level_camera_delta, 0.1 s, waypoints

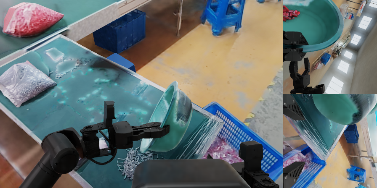R 275 748 389, -14 60 79, 99 2 16, 108. L 67 635 424, 95 18 27, 33 -44 -84, 6. Camera 862, -1 74 67, 100 2 0

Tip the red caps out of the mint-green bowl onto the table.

L499498501501500500494
